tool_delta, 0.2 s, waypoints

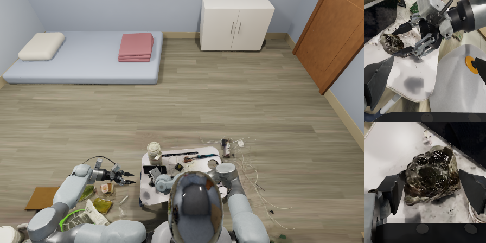R -188 1265 493, -30 86 41, 81 0 59, 61. L -295 1118 439, 89 46 5, 34 -58 -74, 91. Camera 1277, 0 78 63, 100 0 0

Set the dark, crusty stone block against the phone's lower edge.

R504505504500500500460 L500500500500500500501
